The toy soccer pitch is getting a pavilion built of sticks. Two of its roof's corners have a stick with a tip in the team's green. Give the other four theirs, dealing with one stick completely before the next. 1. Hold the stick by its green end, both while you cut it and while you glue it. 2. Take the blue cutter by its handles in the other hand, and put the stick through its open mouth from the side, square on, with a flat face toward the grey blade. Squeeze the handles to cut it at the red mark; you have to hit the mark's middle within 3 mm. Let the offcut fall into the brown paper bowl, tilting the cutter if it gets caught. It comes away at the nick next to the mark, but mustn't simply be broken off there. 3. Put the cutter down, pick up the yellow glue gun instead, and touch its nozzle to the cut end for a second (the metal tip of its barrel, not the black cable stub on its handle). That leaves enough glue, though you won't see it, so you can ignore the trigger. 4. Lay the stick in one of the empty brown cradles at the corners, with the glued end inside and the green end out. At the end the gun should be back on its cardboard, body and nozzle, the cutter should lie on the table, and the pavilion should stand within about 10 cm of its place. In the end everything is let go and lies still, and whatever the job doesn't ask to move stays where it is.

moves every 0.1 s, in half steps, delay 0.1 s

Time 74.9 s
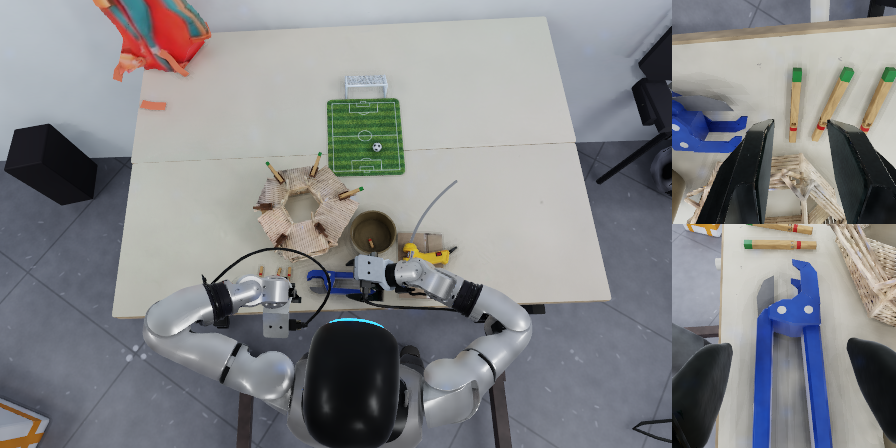C571 R505737297420560502504501600065e578697270 L472737291501599516400500505030e434675268

L499508488
L499508488
L499508486494500498500
L499508486494500498500
L501504490
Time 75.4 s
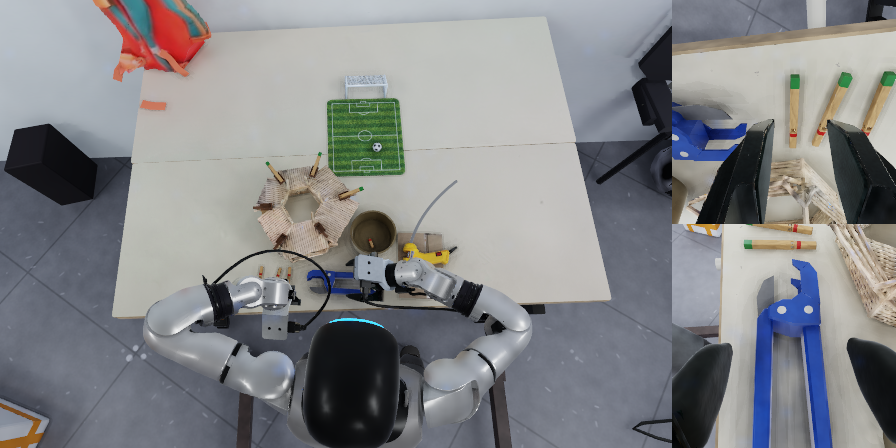C571 R505737297420560502504501600065e578697270 L472738290500599515400499507030e434675268

L502502494
hold
hold
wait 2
R494518500 L500518502498500500491
R488532503 L502532504498500500491
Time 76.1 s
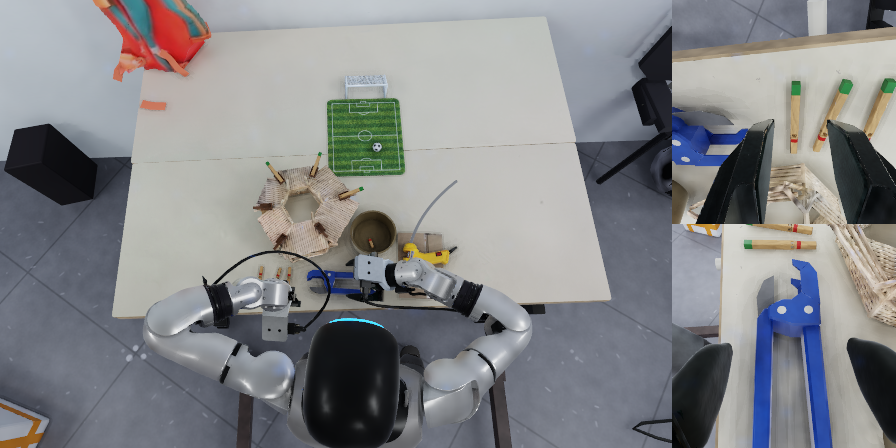C571 R505737297420559502503501600065e578698270 L472739288501599513400500508028e434676268

R490536505 L499534510500498502495
R496534504 L497528514
R498530502498500498500 L497524512
R496526500 L497520510
R498524500 L497516510
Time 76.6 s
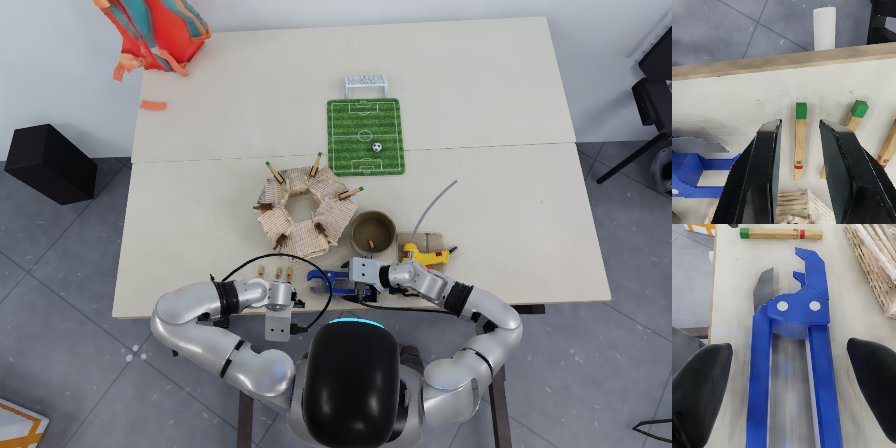C571 R503743297419559502503502600065e575702271 L473746289500599511400499508021e436678272

R498520500 L498514508
R498520500 L498514508
R498520498 L498516508
R498518498 L498514508
R500512498 L498508506
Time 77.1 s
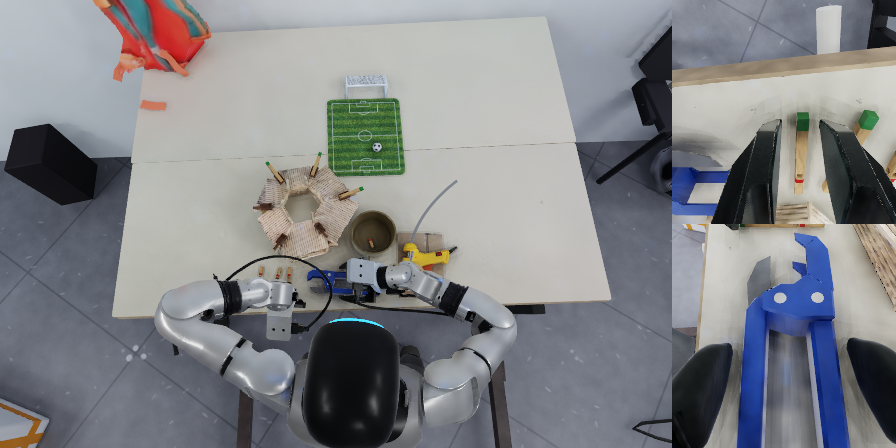C571 R502747297419559502503502600065e573704271 L473749289500599511400499508021e437680273

R502508498 L496502506
R502506498500500498478 L496500504502500500479
R502504498500500498478 L496500504502500500479
R502504498500500500488 L498500504502500500493
R502504498 L498500504502500500495
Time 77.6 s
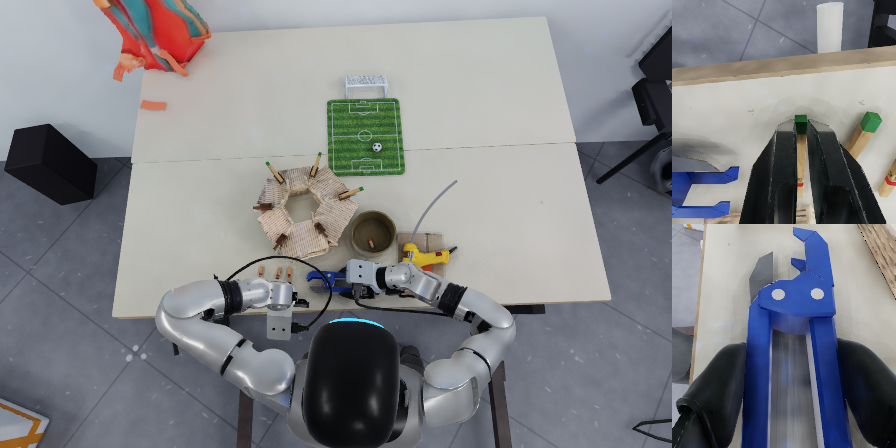C571 R502748297419559502503502600047e573704271 L473750290501599512400500507006e437680273

R502504498 L498500502500500500495
R502504500 L498500502500500500495
R502504500
hold
hold
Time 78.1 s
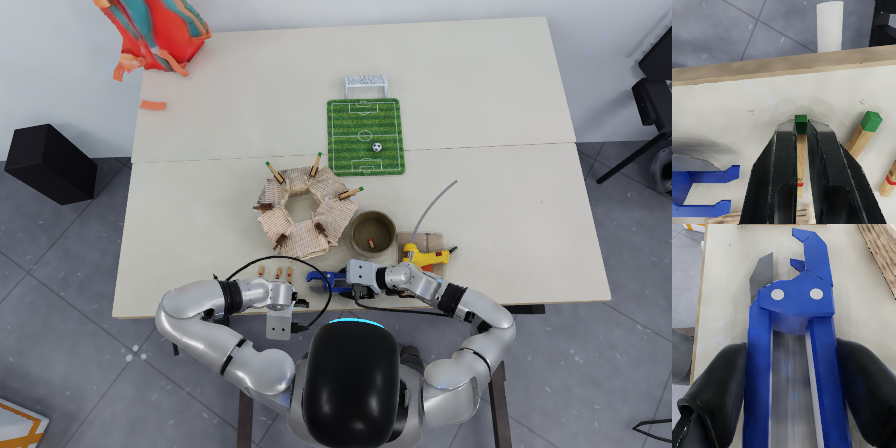C571 R501748297419559502503501600046e573704271 L473750290501599512400500508006e437680273

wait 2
R502492500 L500484500
R502482500 L500468500500498500495
R502468500 L508466492493488488495
R500456502 L519476485489480477495
R515450511500504506500 L525482483486474469495
R531450516502506506500 L531480484486472467495
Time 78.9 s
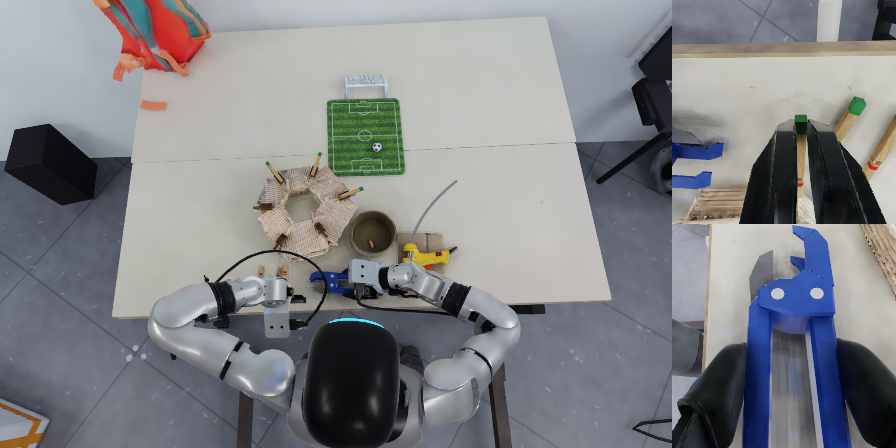C571 R504746297421562501504503600046e575702270 L472745290506599511400506498006e435678269

R550452525502510506500 L535480486486472467495
R554454525502508508500 L539480488486472465495
R531462520503504510500 L530484492490482475495
R532462526505506510500 L530484492491480477495
R544460535504508508500 L534484494488478475495
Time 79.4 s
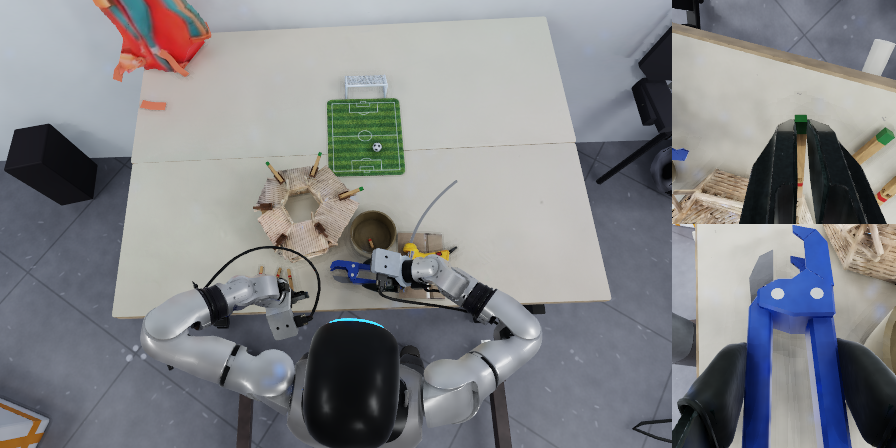C571 R516740301422562507511503599046e581696267 L478742288526597505406526478006e433676265

R538466532504508506500 L530486494491482479495
R532466540506508506500 L532486498491480477495
R537464552506510508500 L536482500490476473495
R533468548506510506500 L530486500491480477495
R529470556508512506500 L532484502491480477495
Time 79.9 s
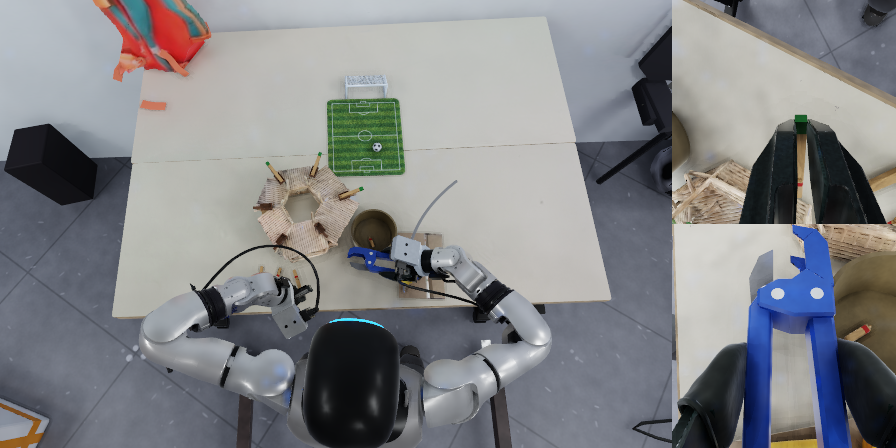C571 R525737307422561511517504599046e583693265 L483739288539592505415538462006e433676264

R532472566508514506500 L538480506490476473495
R523476555508512506500 L530484504493480478495
R521480551508510504500 L532484506491480477495
R521480553508510504500 L539480510490476473495
R523482557508512504500 L545476515488470467495
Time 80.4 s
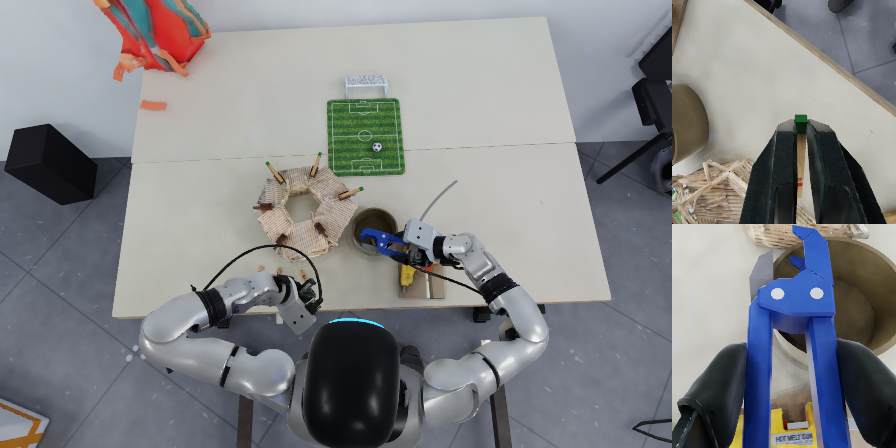C571 R532736317423561519526503596046e582693267 L490736289554584507431549446006e433677264

R521482551508510504500 L547476519488468467495
R512480535508506502500 L549474519488468465495
R503478524508502502500 L547472521488468465495
R497478514508500504500 L546472525488468465495
R497478512508500504500 L546470527490468467495
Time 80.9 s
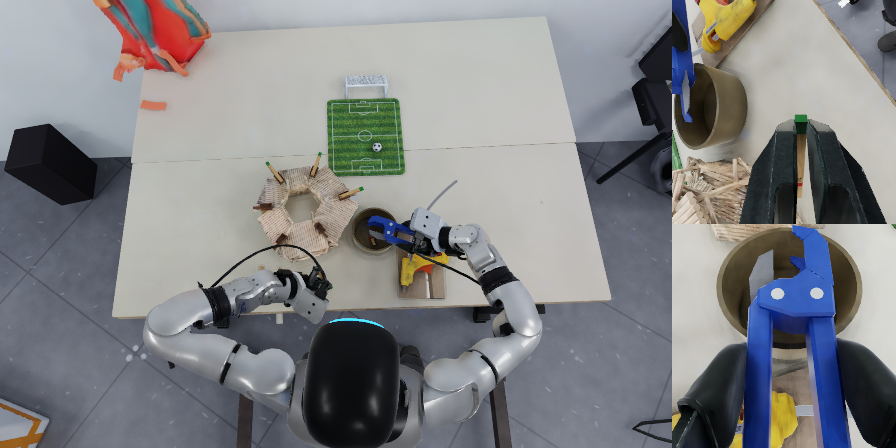C571 R536736323425562524532503595046e580693269 L499732294571569516460558429006e434678267

R495478512508500504500 L544470531490468467495
R495478512508500504500 L542470532490466467495
R497482510506500504500 L542468532490466467495
R496488506 L538468538492466468495
R498492504 L536466538492466468495e511526519
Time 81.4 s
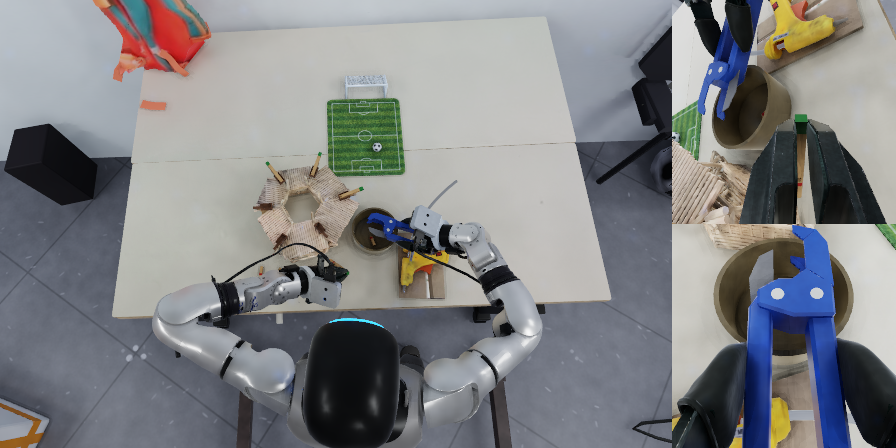C571 R535734324424560525531501595046e580693269 L507727300579554529490558419006e436680271

R500496502 L534464540492466468495e513526519
L531460546494464468495
L531456548496464468495
L525462549494462470495
L521462549494462470495
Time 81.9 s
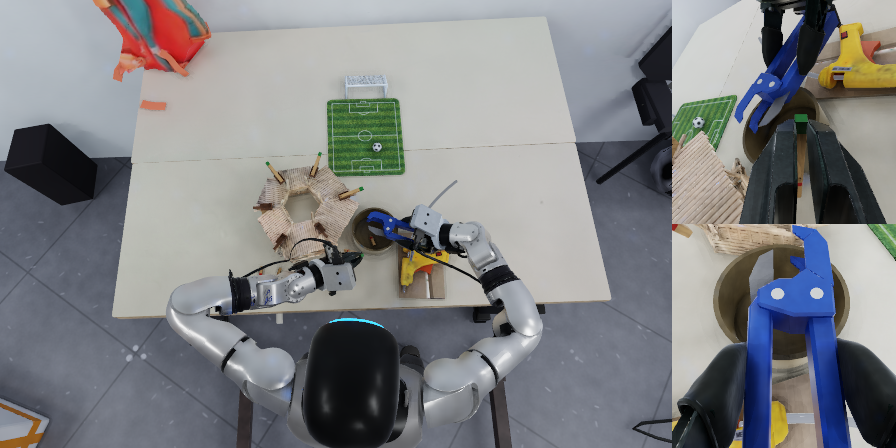C571 R535733325424559525531500595046e580693269 L515721308580538547524551418006e439685276

L517462549496462470495
L517462549496462470495
L515462549494462472495
L513462547494460472495
L511466545494460472495
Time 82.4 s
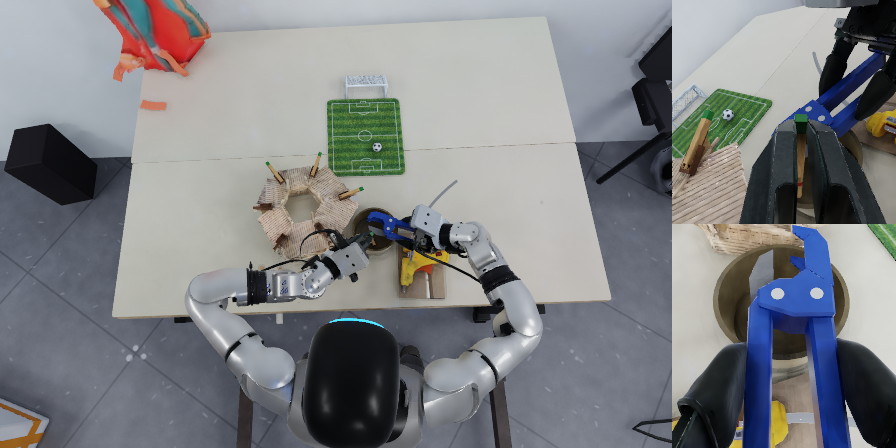C571 R535733325424559525531500595046e580693269 L520714319569524569558538428006e446691282

L510470539494462472495
L506476530497474480495
L506476526497476480495
L505478524497476480495
L509478519497476478495
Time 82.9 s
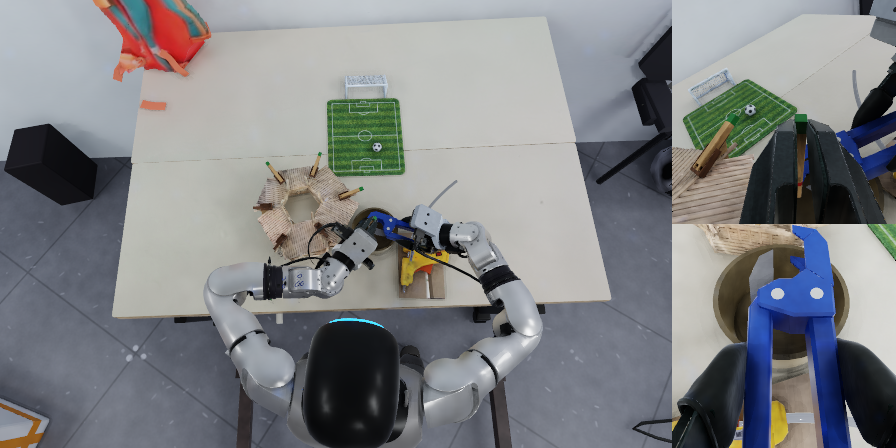C571 R535733325424559525531500595046e580693269 L522711326554518582578525443006e452695286

L503482516499484486495
L503482514499482484495
L505482516497478480495e528526502
L509482514497478478495
L503482516497476480495
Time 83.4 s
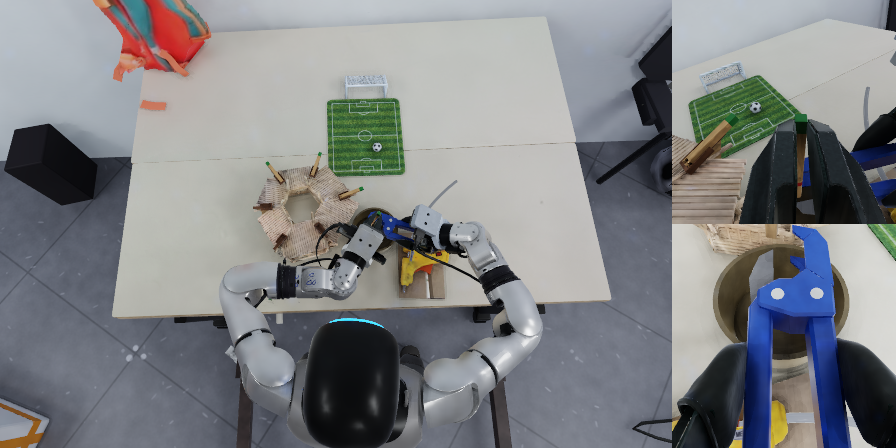C571 R535733325424559525532500595046e580693269 L524710328545516588587515453006e458699287

L501482514497476480495
L501486510497478482495
L498486508497482484495
L498486506499490490495
L500486504500496492495
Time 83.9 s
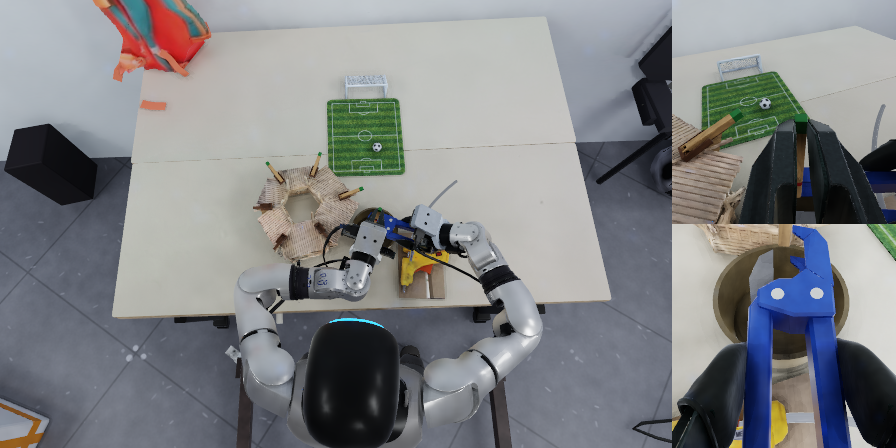C571 R535733325424559525532500595046e580693269 L524710330531515594595504468006e464703288

L502488502502498494495
L502488502502500494495
L502488500
L502490500
L502492498
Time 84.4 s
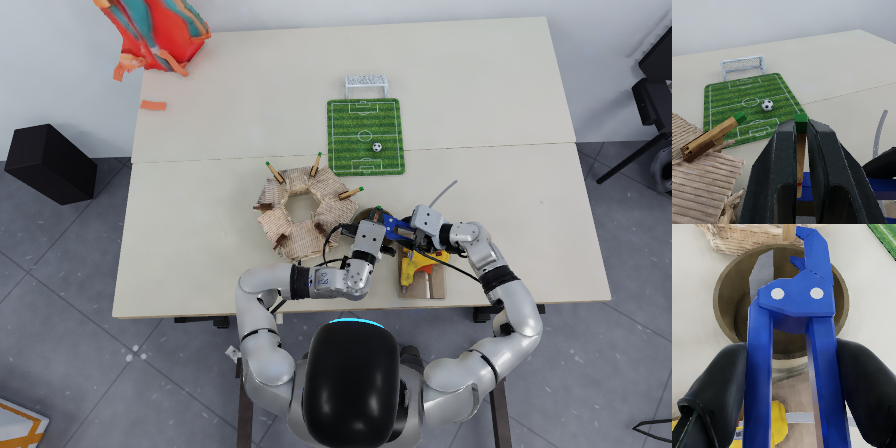C571 R535733325424559525532500595046e580693269 L524709331530515594595502470006e464703288

L502496498
hold
hold
hold
L502510500502500500495
L504524498504502502495
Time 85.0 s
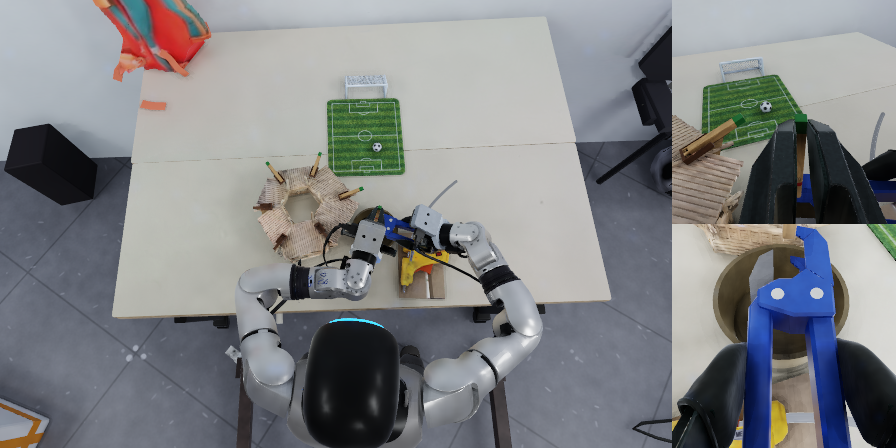C571 R535733325424559525532500595046e580693269 L524708330530515594595501469006e464704287

L502532500506500502495
L500532500
L500524502
L500520502
L502520500
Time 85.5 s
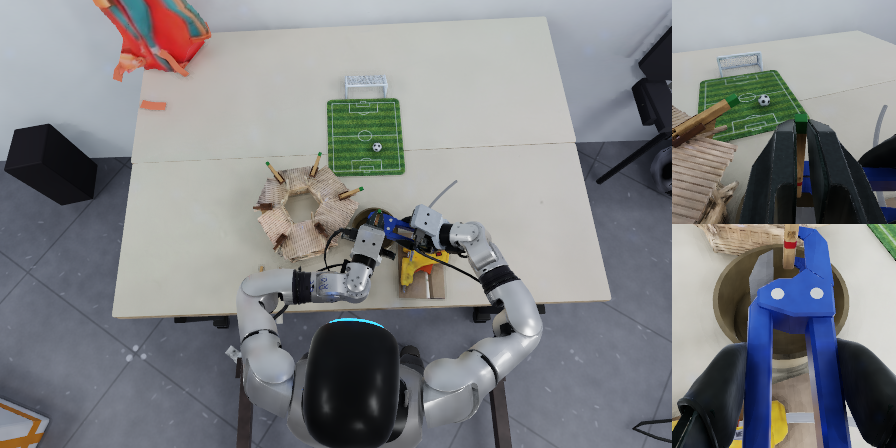C571 R535733325424559525532500595046e580693269 L524714330530513594595501469006e464707286

L500520500
L500514500
L500514500
L500516500
L500518498
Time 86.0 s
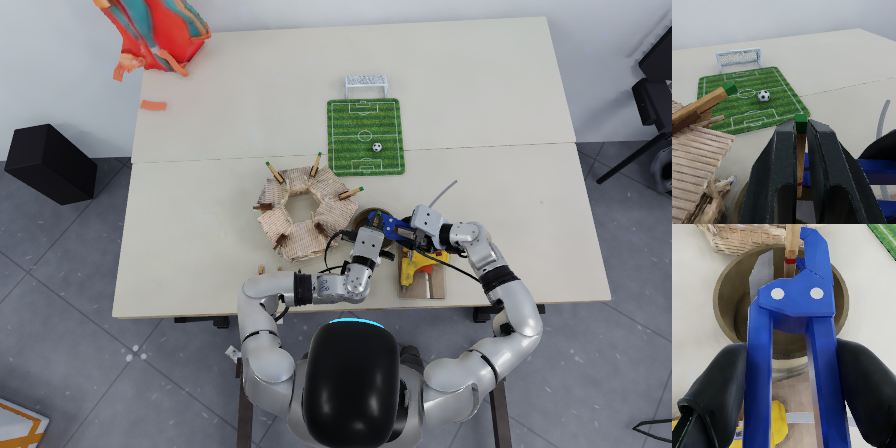C571 R535733325424559525532500595046e580693269 L524717330530513594595501469006e465708285

L500512498
L502506498
L502504500
L502504500
hold
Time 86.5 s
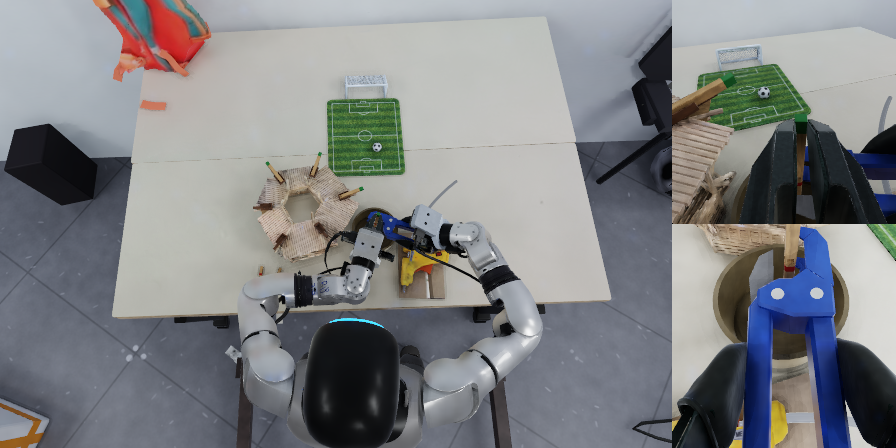C571 R535733325424559525532500595046e580693269 L524718330530512595595501469006e465709284

hold
hold
hold
hold
hold
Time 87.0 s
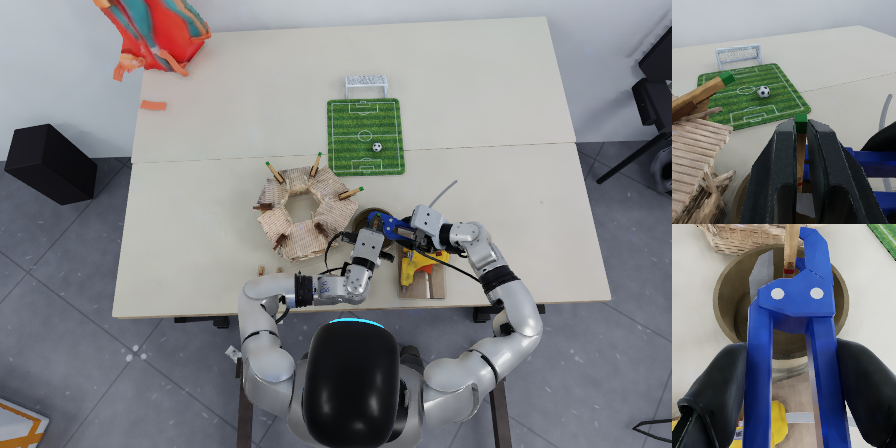C571 R535733325424559525532500595046e580693269 L524719330530513594595502469006e465709284

hold
R500500500500500500460
R500500500500500500460
R500500500500498500468
R496500496500498500473
R496500496500498500473
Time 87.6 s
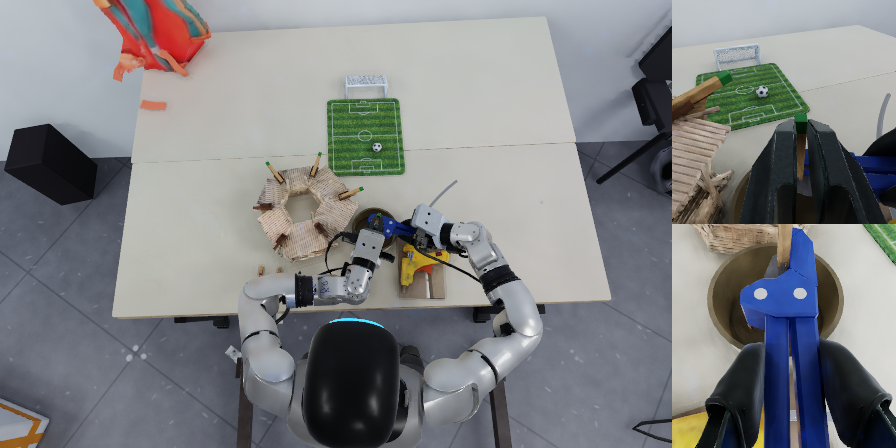C571 R536733325424559527533499594028e580693269 L525719330531513594595502469006e465709284

R496500496500498500473
R496500498
R496500498
R498500498
hold
R496500498
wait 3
L500482500
L500464500
L502464498506508506495
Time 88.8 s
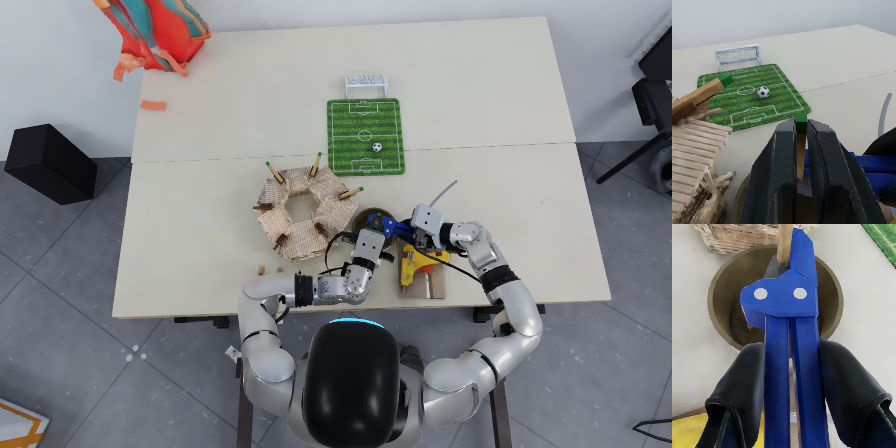C571 R535733326424559527532499595028e580693269 L525719330531513594595503469006e465709284

R502504498 L502474496515516513495
R506504504 L503492490521522523495
R511502509502506498490 L507504482524526527495
R508500508 L509506479526528529495
R508500506 L507508478526528529495
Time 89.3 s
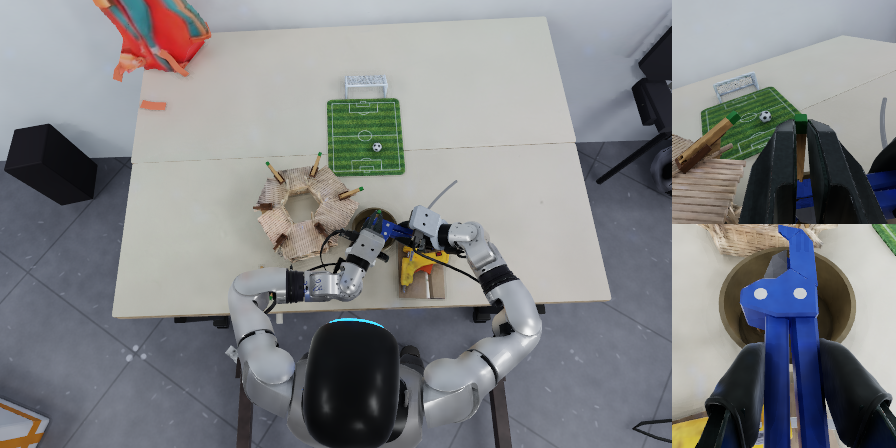C571 R534734324423559524530500595028e580693270 L524713330541504591589520459006e460704286

R504498504 L507508476526528529495
R502498502 L504510474526528529495
L502510472526530529495
L502512472526530529495
L502512470526530527495
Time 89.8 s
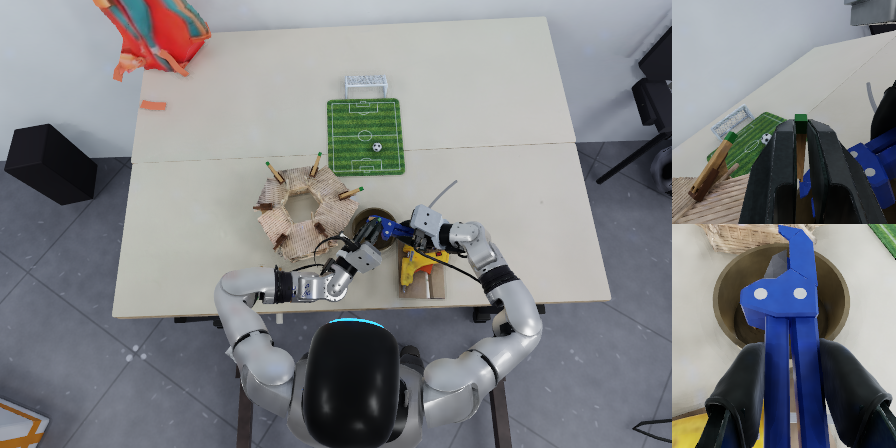C571 R535734325424560525531500595028e580693270 L524714326558497581572548450006e455700285

L502512468524530527495
L498514466524530527495
L498514466524530527495
L496516466524532527495
L494516466522532527495e477488487
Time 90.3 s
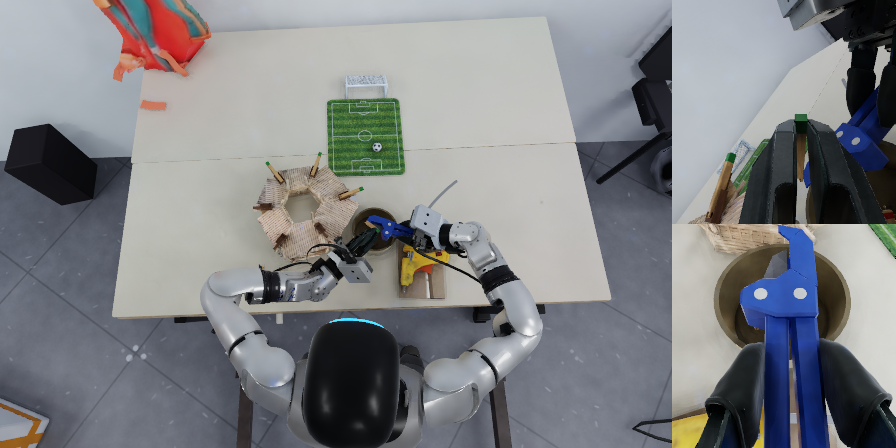C571 R535734325424560525531500595028e580693269 L523716321574496568551569449006e450696284

L492518466522532527495e477488485
L490516469522530527495
R495498490500498500490 L488514469522530527495
R489498479500496500490 L486516467522532527495
R478498463498492502490 L484518467520532527495
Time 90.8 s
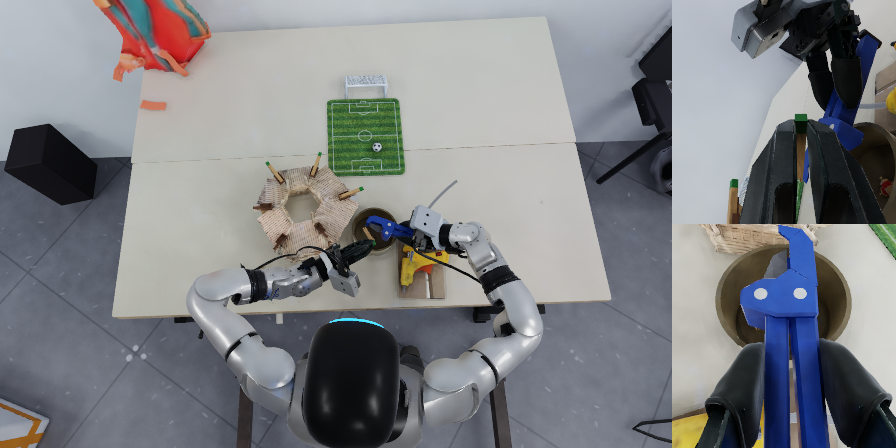C571 R535733324424560525530499595028e581693269 L521718313589503546520588456006e445691281

R469500454498488502490 L482518467520532527495
R461500444498486502490 L480518469518532527495
R456504436498486502490 L478518469518532527495
R448512433496486500490 L476518471518532527495
R446520433496486500490 L474518471518532527495
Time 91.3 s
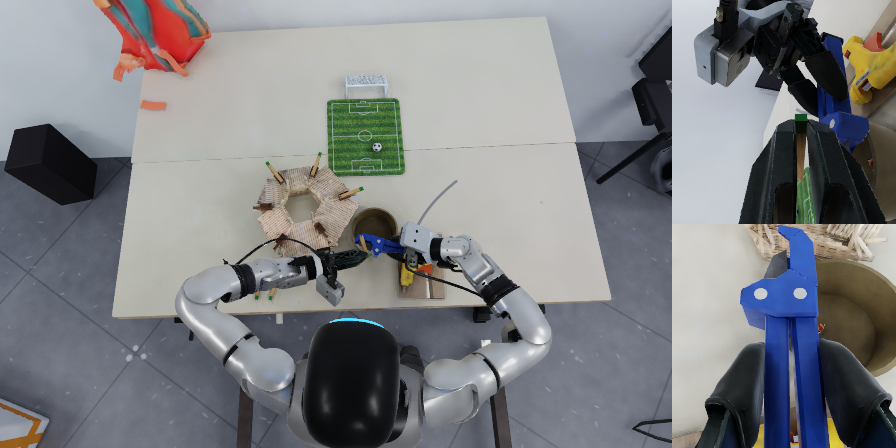C571 R528733313422560518522499598028e583692266 L517719307596515524492595471006e442686280

R440526441496486500490 L474518471516532527495
R437530448496488500490 L472516472516530527495
R433530456496488498490 L470516474516530527495
R436530462498490498490 L469514476516530527495
R442528467500490498490 L469514476514532527495
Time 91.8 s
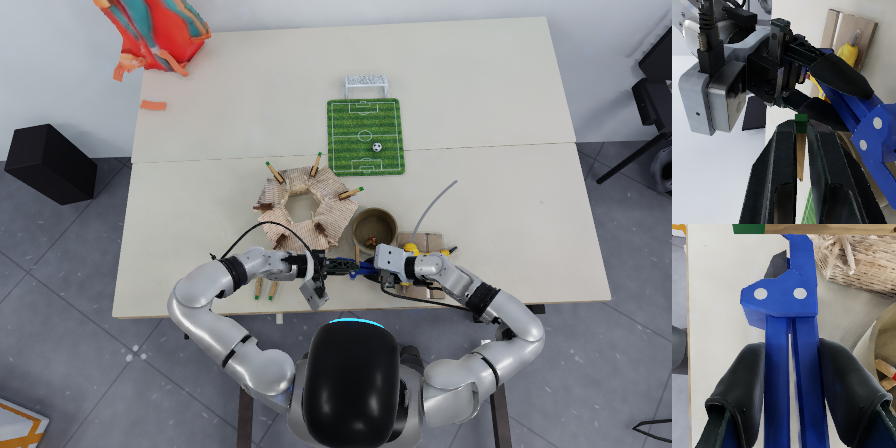C571 R514737303420560510513501599028e581695267 L512721301594533503468594492006e441681279

R446528473500492498490 L469514476514532527495
R459526480500492498490 L467512478514530527495
R467526484500494498490 L465512480514530529495e498494498
R483528491 L465510482512530529495e500494500
R492526492 L467504484514530525495
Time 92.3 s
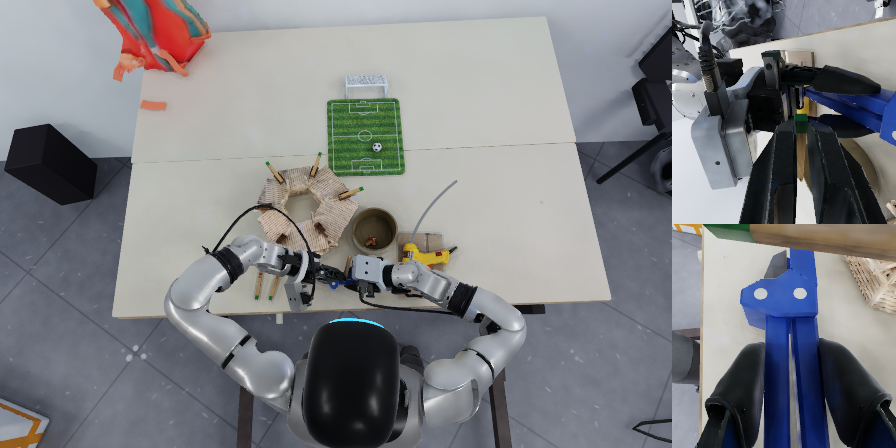C571 R505742299420560506508501600028e576700270 L506723296585552487450586513006e441677278

R498524494 L467502486514532525495
R496522492 L467504488514532525495
R496516492 L478504493507520518495
R495512490 L482502493505516516495
R495510490 L482502495505516516495
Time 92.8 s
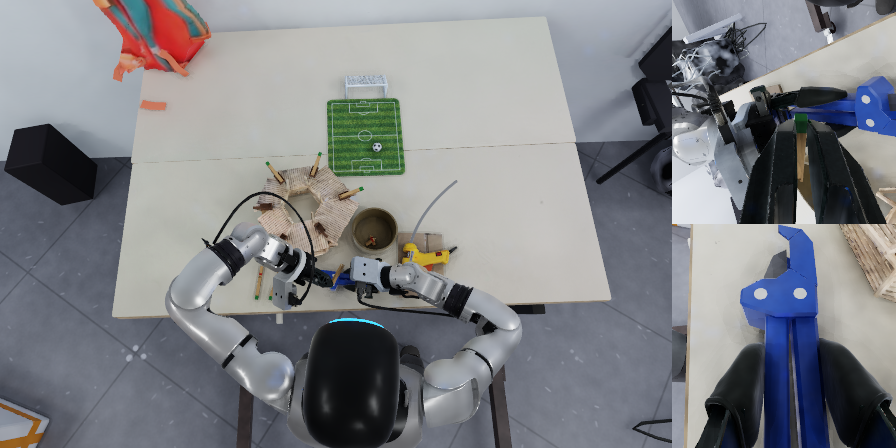C571 R504746299421561507509500600028e575702270 L499724292567570474440571537006e442675279

R493510490 L482500495507518516495
R493508490 L488500497503510510495
R493508488 L490500497502508508495
R495510488 L490500497503512510495
R495510490 L490500497503512510495
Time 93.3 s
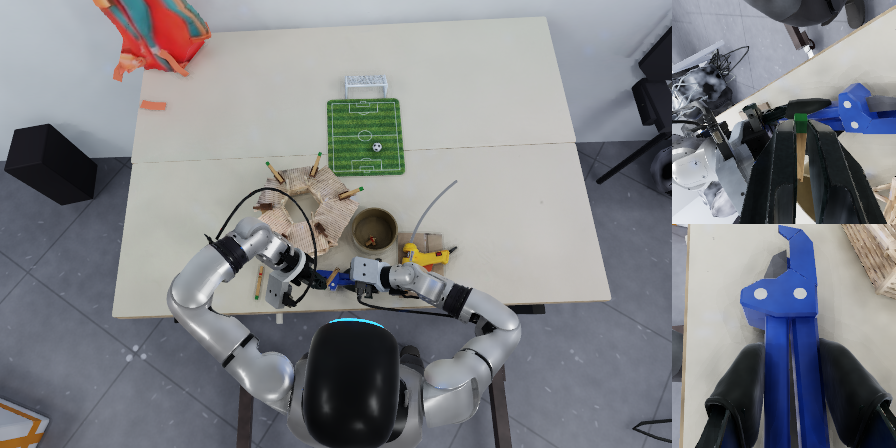C571 R504747299421561507509500600028e575703270 L495724291556578471438562548006e444673280

R495508490 L490500497502510508495
R493506490 L490498497502508508495
R493504488498496502540 L496498498500506504495
R493504488498496502540
R495504488498496502540
